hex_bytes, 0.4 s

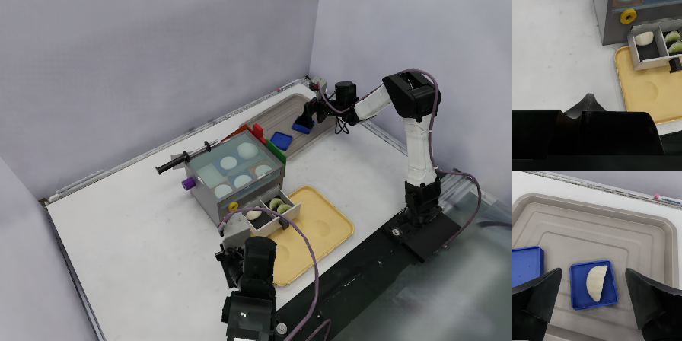R 185 841 1005, -78 34 53, 56 0 83, 88. L -56 738 360, -38 49 78, 90 0 43, 0. Camera 903, 0 76 65, 100 0 0

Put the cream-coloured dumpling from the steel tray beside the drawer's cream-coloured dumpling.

7707FC826800800800001800800800800800800FFF
